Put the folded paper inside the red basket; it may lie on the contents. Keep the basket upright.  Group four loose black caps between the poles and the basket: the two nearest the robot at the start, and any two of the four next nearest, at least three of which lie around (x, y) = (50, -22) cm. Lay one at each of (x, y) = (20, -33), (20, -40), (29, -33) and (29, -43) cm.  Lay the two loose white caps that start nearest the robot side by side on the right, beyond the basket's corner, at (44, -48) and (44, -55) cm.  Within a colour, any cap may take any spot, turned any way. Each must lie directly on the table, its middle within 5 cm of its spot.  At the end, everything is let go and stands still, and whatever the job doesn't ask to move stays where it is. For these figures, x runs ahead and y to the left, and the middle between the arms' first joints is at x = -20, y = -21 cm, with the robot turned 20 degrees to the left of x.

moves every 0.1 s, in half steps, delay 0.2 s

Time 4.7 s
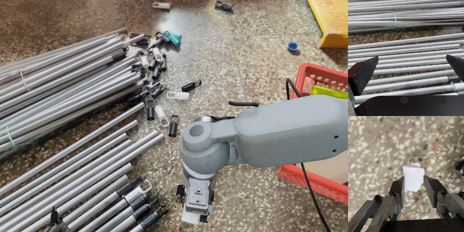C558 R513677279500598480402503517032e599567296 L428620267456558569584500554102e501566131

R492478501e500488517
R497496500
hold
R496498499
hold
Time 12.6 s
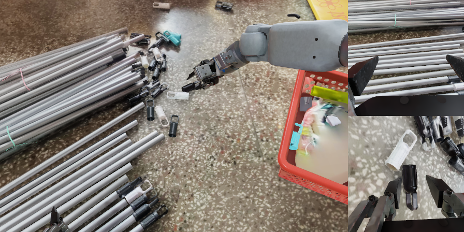C558 R513673392445582517455455577041e592556311 L428620267456558569584500554102e501566131

R496518505
R502512501500502500487
R502512497500502500487
R502510494498500499462
R502506494498500499469
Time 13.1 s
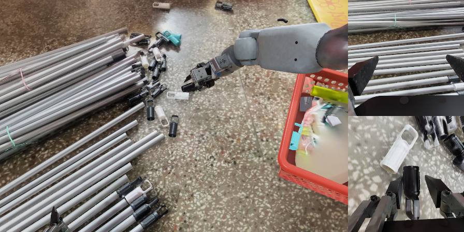C558 R511678393445582517456454577035e582557312 L428620267456558569584500554102e501566131

R502504497498500499472
R504504495498500499472
R504504495498500499472
R506482495
R512460494
R515438494
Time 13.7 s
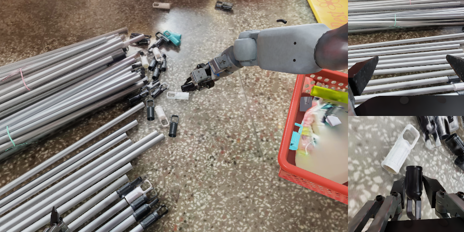C558 R511678393446582517456455578029e583557312 L428620267456558569584500554102e501566131

R511428488
R506454489
R495482494
R493498492
hold
